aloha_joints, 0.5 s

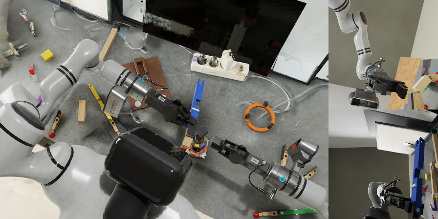R joints 17 87 -119 -57 -29 -87 149, 254 -73 262, -1 100 -2, -1 -2 -100, 30. L joints -16 -101 96 74 64 82 -15, 274 16 248, 1 -98 -19, -25 18 -95, 15. Camera 2 -65 1013, 32 19 -93, 51 -86 0
[-0.279, -1.770, 1.683, 1.298, 1.125, 1.425, -0.261, 0.23, 0.304, 1.521, -2.081, -1.002, -0.513, -1.521, 2.593, 0.45]

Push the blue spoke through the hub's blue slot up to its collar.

[-0.326, -1.836, 1.648, 1.170, 1.089, 1.476, -0.060, 0.00, 0.300, 1.531, -2.077, -0.989, -0.514, -1.533, 2.574, 0.45]
